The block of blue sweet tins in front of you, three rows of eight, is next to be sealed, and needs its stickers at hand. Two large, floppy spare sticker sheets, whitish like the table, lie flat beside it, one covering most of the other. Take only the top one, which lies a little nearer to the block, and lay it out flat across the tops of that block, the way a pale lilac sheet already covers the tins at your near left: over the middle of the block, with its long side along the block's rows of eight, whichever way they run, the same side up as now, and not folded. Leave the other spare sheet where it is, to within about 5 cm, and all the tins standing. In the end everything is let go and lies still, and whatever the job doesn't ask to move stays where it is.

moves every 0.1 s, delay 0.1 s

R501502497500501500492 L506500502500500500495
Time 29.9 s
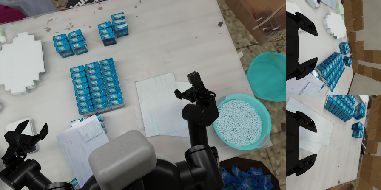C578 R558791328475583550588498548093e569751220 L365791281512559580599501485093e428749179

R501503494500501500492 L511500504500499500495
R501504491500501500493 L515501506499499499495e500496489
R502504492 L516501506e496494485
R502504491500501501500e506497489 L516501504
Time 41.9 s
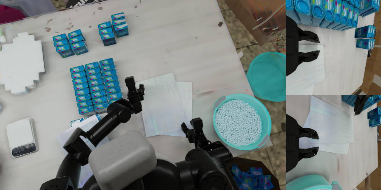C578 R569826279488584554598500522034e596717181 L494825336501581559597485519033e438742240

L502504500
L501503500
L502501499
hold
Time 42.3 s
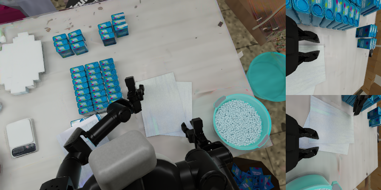C578 R569826279488584554598500522034e596717181 L494827336502581559597485518033e438742241

Le498498504
Le498498504
hold
hold
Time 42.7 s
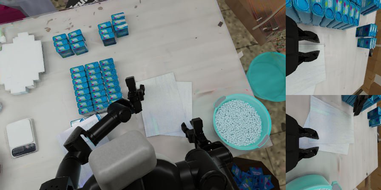C578 R569826279488584554598500522034e596717181 L495826336502581559597485518033e438741241

hold
hold
hold
hold
hold
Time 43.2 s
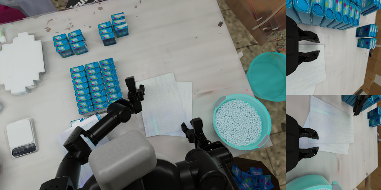C578 R569826279488584554598500522034e596717181 L495827336502581559597485518033e438741241

R500502500
R500504500
R499505500
R499503502
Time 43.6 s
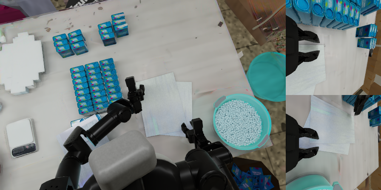C578 R569827279488584553598500522034e596717181 L495826336502581559597485518033e438741242

R499504501
R499504502
R498505501
R499503502
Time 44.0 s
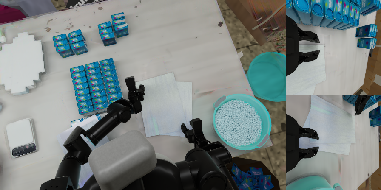C578 R569829279488584553598500522034e596718182 L495826336502581559597485518033e438741242

R499503501
R499504501
R499503501
R499503501
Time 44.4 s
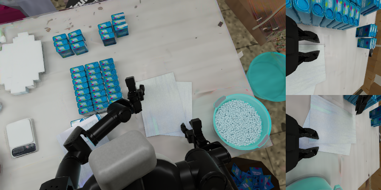C578 R569830279488584553598500522034e595719182 L495826336502581559597485518033e438741242

R499503502
R499502501
R499503501
R499504501
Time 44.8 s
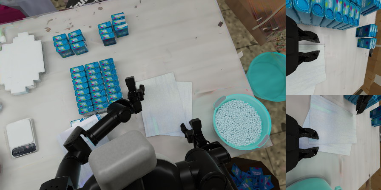C578 R569831279488584553598500522034e595720183 L495826336502581559597485518033e438741242

R499503501
R499502502
R499503502
R499503501
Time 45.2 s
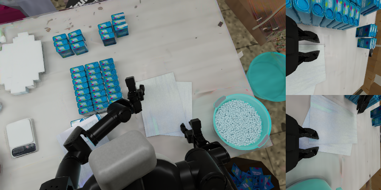C578 R569833279488584553598500522034e595720183 L495826336502581559597485518033e438741242

R499503501
R500500500
R500500500
hold
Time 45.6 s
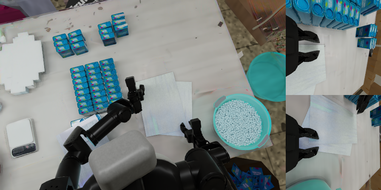C578 R569833280488583554598500522034e595721183 L495827336502581559597485518033e438741242

hold
R500500500500500500467
R500500500500500500467
R502501499500500500477
R500502498499500500493
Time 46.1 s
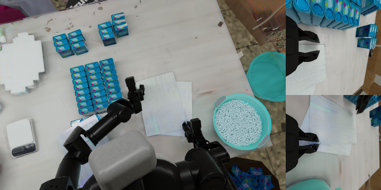C578 R569833280488583554598500522009e595721183 L495827336502581559597485518033e438741242

R500501499500500500493
R500501499500500500493
hold
hold
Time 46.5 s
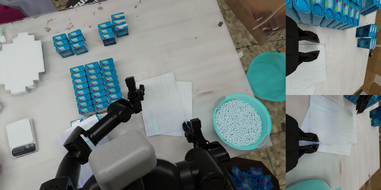C578 R569833280488583554598500522009e595721183 L495827336502581559597485518033e438741242

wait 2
L500503501
L500506501
L502505500
L503505500
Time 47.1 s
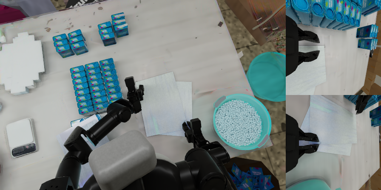C578 R569833280488583554598500522009e595721183 L494828336501581558597485519033e438741242

L503506500
L502506499
L503505499
L503506499e502497504
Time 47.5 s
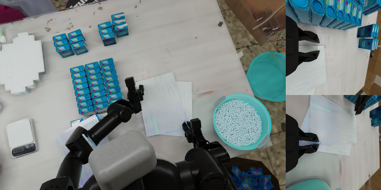C578 R569833280488583554598500522009e595721183 L494830337501581559597485518033e440741242

L503505499e501497505
L502503500
L502503500
L503504500
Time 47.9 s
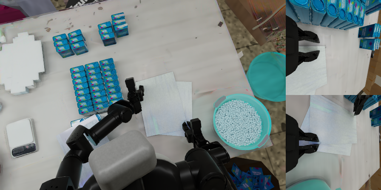C578 R569833280488583554598500522009e595721183 L494832336501581559597485518033e440740243

L503505500
L503505499
L502505499
L502505499
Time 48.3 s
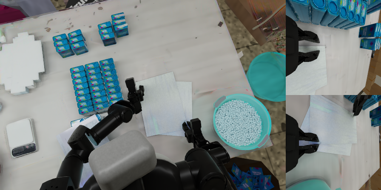C578 R569833280488583554598500522009e595721183 L494834337502581559597485518033e442740243

L500500500
L500500500500500500500
hold
hold
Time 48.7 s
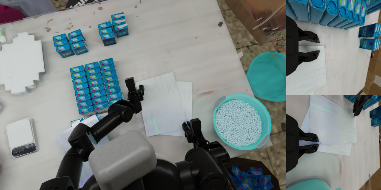C578 R569833280488583554598500522009e595721183 L494834338502581559597484519033e442739245

L502501499500500500468
L502501499500500500468
L503501498500500499478
L501501499500500500492
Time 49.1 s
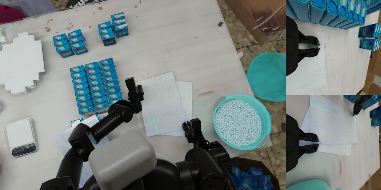C578 R569833280488583554598500522009e595721183 L494834338502580560597484519009e442739245

L501500499500500500492
L500500499500500500492
hold
hold
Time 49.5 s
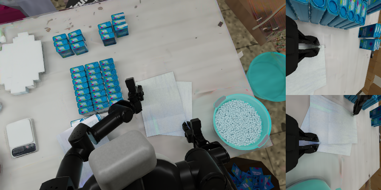C578 R569833280488583554598500522009e595721183 L494834338502580560597484519009e442739245

hold
hold
hold
hold
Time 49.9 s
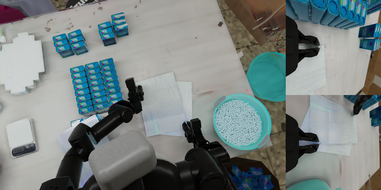C578 R569833280488583554598500522009e595721183 L495834337502580560597484519009e441739245

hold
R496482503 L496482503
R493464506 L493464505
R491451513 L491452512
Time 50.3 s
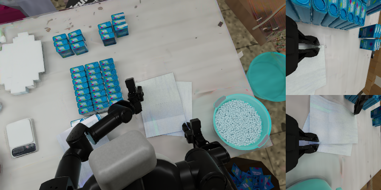C578 R568830279488584552598500522009e595719182 L494831336501581558597485520009e438739245

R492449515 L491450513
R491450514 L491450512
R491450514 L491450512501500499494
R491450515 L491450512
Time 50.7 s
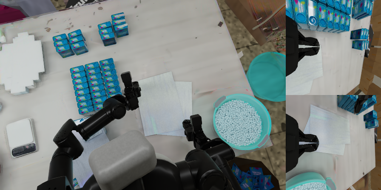C578 R565814281488585552598500522000e597715180 L491815339501581558597484520000e428736247

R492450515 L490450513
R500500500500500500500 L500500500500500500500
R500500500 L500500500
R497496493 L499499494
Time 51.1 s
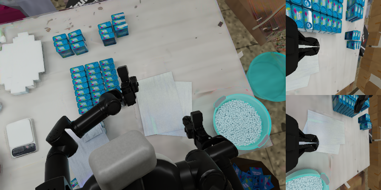C578 R563803283488585552598500522000e597713179 L488802340502581558597484520000e423733249

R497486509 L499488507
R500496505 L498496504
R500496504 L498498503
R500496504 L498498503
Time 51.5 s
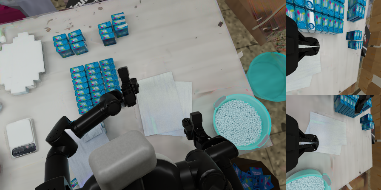C578 R562801282488585551598501522000e597713179 L488801340502582558597484519000e423733248

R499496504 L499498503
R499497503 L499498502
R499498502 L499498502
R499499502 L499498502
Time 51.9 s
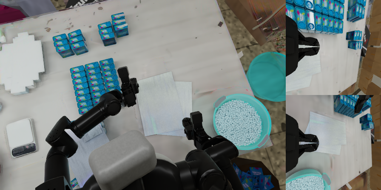C578 R562801282488585551598501522000e597713179 L488801340502582558597484519000e423733248

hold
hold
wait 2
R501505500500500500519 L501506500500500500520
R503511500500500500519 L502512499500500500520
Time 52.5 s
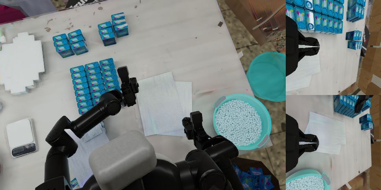C578 R562801283488585552598501522002e597713179 L488801341502581558597484520002e423733248

R504516498500500500516 L504516497500500500517
R504516498500500500506 L506518496500501500507
R504516497 L506517496
R504515498 L505517496
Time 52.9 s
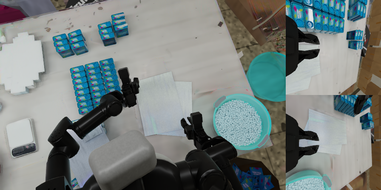C578 R563806283488584553598501522019e597714179 L489806341502581559597484519020e425734248

R503511499 L505513497
R502512499501500500512 L504513497500501500513
R502514499501500500512 L504514498500501500513
R502517495499500500508 L504517496499500501509
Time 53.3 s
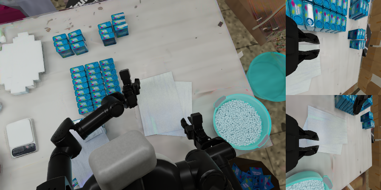C578 R564811283488583554598500521025e597715180 L490811341502580559597484519026e427735247

R503515499 L504517496
R503514499 L505516496
R502513499 L503515496
R502512499 L504513497
